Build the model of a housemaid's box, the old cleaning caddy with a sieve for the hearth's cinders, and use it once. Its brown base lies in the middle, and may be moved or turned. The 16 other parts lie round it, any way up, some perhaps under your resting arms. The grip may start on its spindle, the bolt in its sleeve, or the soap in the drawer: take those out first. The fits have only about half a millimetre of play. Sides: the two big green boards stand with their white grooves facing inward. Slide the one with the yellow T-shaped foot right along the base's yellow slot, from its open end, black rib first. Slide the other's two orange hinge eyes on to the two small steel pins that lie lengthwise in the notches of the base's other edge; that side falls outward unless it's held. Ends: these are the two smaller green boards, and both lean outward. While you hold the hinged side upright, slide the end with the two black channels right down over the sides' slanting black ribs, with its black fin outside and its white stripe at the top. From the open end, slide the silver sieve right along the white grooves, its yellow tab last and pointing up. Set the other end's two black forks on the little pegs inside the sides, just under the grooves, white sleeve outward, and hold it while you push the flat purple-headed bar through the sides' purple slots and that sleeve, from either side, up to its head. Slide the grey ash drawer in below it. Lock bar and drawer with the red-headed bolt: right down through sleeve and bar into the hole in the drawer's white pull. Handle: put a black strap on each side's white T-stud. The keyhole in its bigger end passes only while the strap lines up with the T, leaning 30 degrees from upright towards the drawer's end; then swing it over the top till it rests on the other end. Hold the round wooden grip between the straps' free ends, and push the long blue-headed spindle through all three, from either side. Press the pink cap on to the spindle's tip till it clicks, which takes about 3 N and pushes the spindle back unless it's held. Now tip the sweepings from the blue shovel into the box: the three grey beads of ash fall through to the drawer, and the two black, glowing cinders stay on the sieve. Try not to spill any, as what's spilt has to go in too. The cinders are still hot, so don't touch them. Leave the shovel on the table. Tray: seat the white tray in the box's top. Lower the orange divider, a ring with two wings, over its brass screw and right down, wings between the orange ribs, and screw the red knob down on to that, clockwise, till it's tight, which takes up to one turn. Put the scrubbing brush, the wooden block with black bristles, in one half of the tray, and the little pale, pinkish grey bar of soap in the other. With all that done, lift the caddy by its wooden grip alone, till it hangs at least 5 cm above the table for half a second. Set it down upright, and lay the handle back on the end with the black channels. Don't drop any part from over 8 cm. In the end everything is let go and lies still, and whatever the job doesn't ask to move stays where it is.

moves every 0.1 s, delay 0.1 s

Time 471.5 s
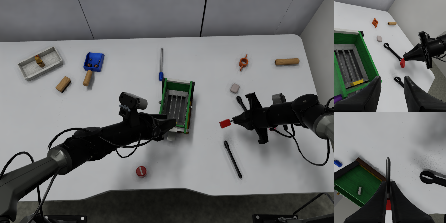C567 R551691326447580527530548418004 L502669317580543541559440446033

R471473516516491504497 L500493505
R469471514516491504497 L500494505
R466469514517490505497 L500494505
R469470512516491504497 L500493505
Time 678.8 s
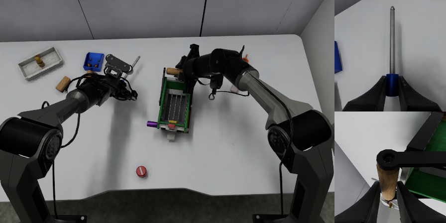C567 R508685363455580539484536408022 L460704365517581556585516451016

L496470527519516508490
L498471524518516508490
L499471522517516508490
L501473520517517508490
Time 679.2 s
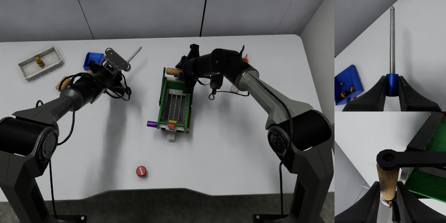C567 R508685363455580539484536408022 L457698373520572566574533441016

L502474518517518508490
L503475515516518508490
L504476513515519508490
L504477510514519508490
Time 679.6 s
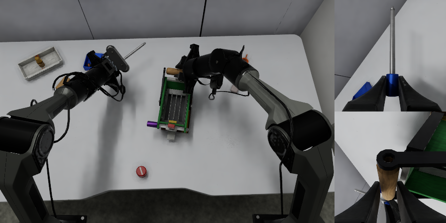C567 R508685363455580539484536408022 L457693377527564572557549434016

L505479508514519508490
L506481506513519508490
L507481504512519508490
L507483501511520508490
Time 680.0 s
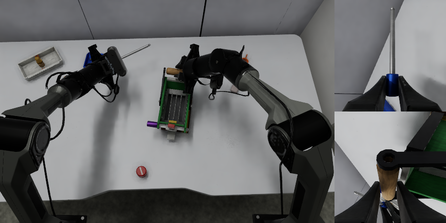C567 R508685363455580539484536408022 L458690379536559572538562431016

L507484499511520508490
L506487496510520507490
L506488494510520507490
L505491491509521508490
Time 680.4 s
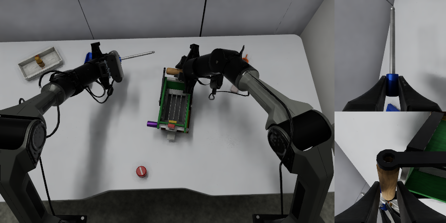C567 R508685363455580539484536408022 L459688378546556568516571431016

L505492490508521508490
L507493489507519507490
L509494489505515505490
L510493491504512504490
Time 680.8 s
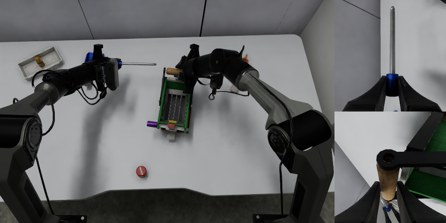C567 R508685363455580539484536408022 L460689375556557561495575434016

L508493495503508502490
L508492497503504501490
L509491499503502500490
L510491499
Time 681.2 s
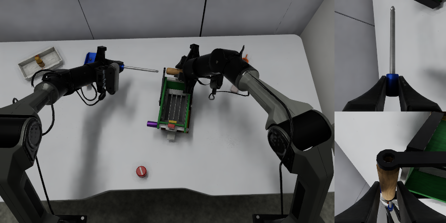C567 R508685363455580539484536408022 L462689373558558557487576436017

L512491499
L510491500
L506492500
L503492500
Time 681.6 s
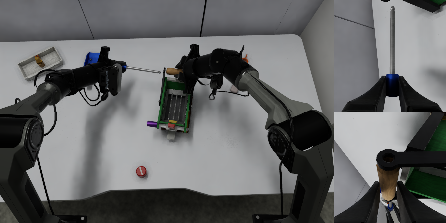C567 R508685363455580539484536408022 L464689372559558556486576437017

L503492500
L503492500
L502492500
L503492500
L503492500
L502492500
L503492500
L503492500
L503492500
L503492500
L503492500
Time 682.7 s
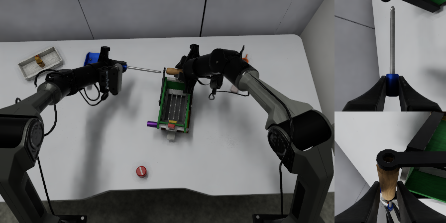C567 R508685363455580539484536408022 L464689373559557557486576437017

L502493500
L501493500
L501493500
L501493500
L501493500
L501494500
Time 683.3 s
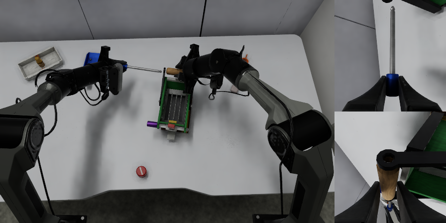C567 R508685363455580539484536408022 L465688373559557557487577437017

L501497499
hold
hold
hold
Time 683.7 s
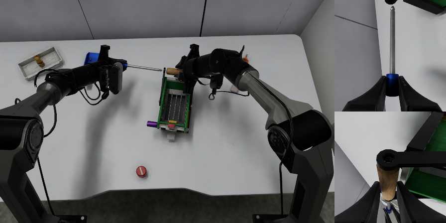C567 R508685363455580539484536408022 L465687373559556558487577438017

hold
L501499500499501499490
L501499501499501498490
L503498501499502497490
L504497501500503496490
L503498502500503497490
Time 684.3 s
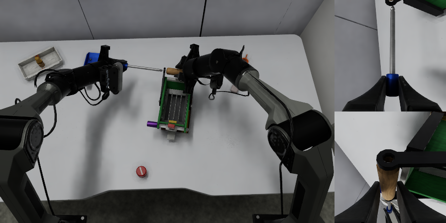C567 R508685363455580539484536408022 L466687372560556557488577437017

L502499502500502498490
L501500503
L500500502
L500500502
L500500502
L500500502
L499500502
L500500502
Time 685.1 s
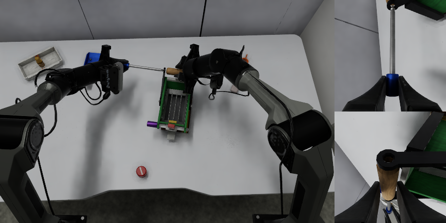C567 R508685363455580539484536408022 L467686372562555556488577438017

hold
L499501502
L499501501
hold
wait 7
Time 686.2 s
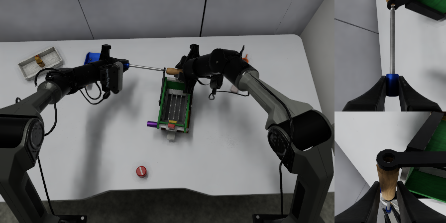C567 R508685363455580539484536408022 L467686373563554556488577438017

hold
L501500500
L503500500
L504500499
L504500499
L504500499
L505500499
L505500499
L505500499
L504500499
L503500500
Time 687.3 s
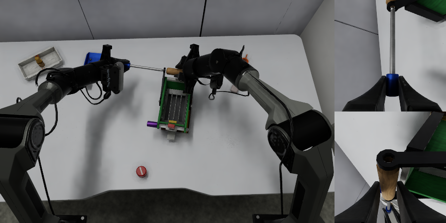C567 R508685363455580539484536408022 L468686372563554555488577438017

L503500500
L502500500
L502500500
hold
L502500500
L502500500
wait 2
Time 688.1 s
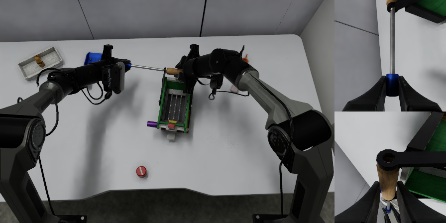C567 R508685363455580539484536408022 L468686372563554555488577438017

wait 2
L503500499
L505500499
L507501499
L509501498
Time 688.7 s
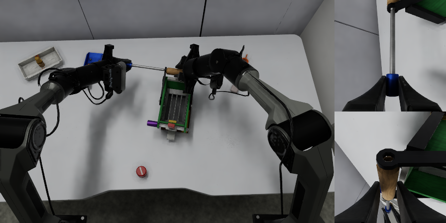C567 R508685364455580539484536408022 L469686373563554556488577438017

L506501498
L503501498
L501501499
hold
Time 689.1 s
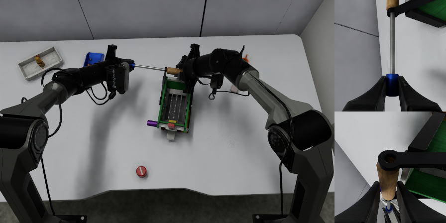C567 R509685364455580539484536408022 L471686372563554556488577438017

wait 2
L501501500499501499490
L502500502499503498490
L505500501499504498490
L508499501499505498490
L508498499500503499490
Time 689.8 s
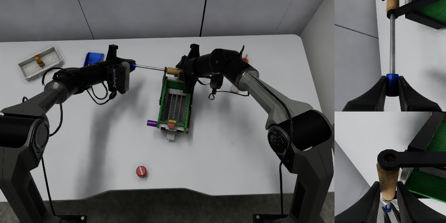C567 R508685364455580539484536408022 L472687372564554554488577437017

L507498498
L508499497500500499490
L509500497
L509501497500500498490
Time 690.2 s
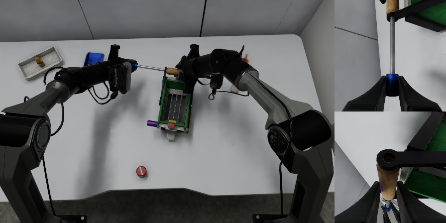C567 R508685364455580539484536408022 L474687372565554554488577437017

L508500498500501498490
L508500499
L508500500500503498490
L507499499500502499490
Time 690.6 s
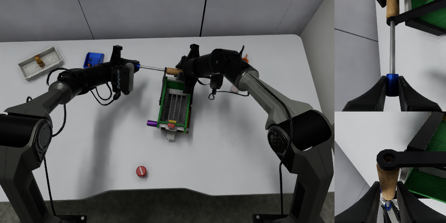C567 R508685364455580539484536408022 L475687372565554554488577437017

L505498499
L505498499
L505498499
L505498499
L505498499
L504498499
L504498499
L504498499
L504498499
L503498499
L503498499
L503498500
L503498500
L503498499
